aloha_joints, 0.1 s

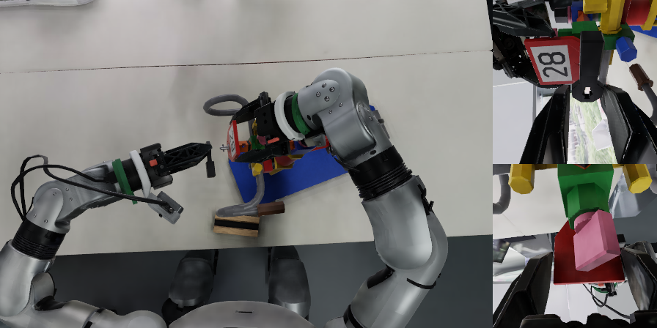R joints -126 -45 107 33 -93 -20 -80, 301 14 261, -18 71 -68, -98 -16 9, 52. L joints -48 81 -34 -7 5 -42 -15, 287 69 239, 39 -89 -23, -6 23 -97, 22. Camera 176 -7 862, 15 2 -99, 3 -100 -1
[-0.844, 1.418, -0.599, -0.123, 0.085, -0.735, -0.255, 0.28, -2.198, -0.783, 1.873, 0.581, -1.620, -0.343, -1.389, 0.64]

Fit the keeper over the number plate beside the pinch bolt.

[-0.840, 1.404, -0.596, -0.185, 0.126, -0.660, -0.243, 0.00, -2.196, -0.778, 1.874, 0.590, -1.620, -0.343, -1.397, 0.13]
